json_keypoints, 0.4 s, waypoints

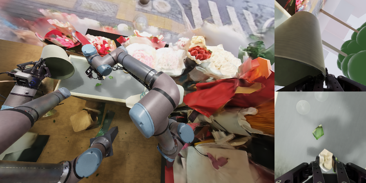R 578 219 56, -7 8 -99, -100 5 8, 33. L 621 487 297, 92 -38 2, 17 45 88, 6. Camera 205 46 773, 24 -16 -96, -22 -97 11
{"right": {"points": [586.4, 209.3, 174.9, 604.0, 218.0, 53.6, 551.3, 220.5, 57.6]}, "left": {"points": [510.1, 533.2, 293.6, 623.0, 492.9, 307.8, 618.7, 481.2, 285.2]}}

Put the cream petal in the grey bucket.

{"right": {"points": [594.7, 213.8, 215.5, 586.6, 251.6, 101.2, 566.5, 264.0, 109.5]}, "left": {"points": [510.1, 533.2, 293.7, 622.5, 491.6, 305.3, 619.1, 482.6, 287.8]}}
